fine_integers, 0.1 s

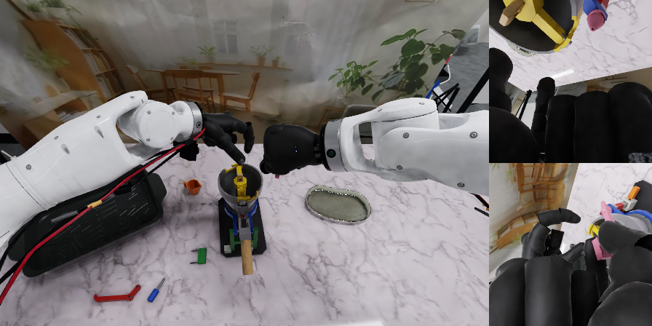R 472 -87 307, 44 -7 -90, -29 -95 -7, 6, tips -9 -140 181, 4 -155 186, -24 -135 99, -2 -129 88, 10 -129 84. L 538 -8 257, -40 -65 -65, 92 -27 -29, 37, tips -20 132 200, -6 174 192, -23 135 90, -9 132 79, 7 126 76. Camera 96 -11 705, 68 0 -73, 0 -100 1
47224,-8736,30710,30189,-4727,7162,617,-914,-13997,18126,358,-15475,18604,-2376,-13481,9868,-243,-12914,8830,1035,-12874,8424,53812,-787,25689,20032,17126,-11588,3653,-1978,13201,19984,-569,17401,19222,-2262,13459,8969,-946,13212,7924,681,12587,7580

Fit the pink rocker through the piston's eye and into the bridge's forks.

46581,-6279,30300,30661,-3147,6911,0,-928,-13990,18134,353,-15488,18614,-2377,-13482,9867,-250,-12919,8823,1036,-12873,8425,53820,-812,25678,20016,17133,-11593,4066,-1923,13230,19972,-527,17333,19187,-2263,13460,8968,-949,13215,7922,680,12588,7579
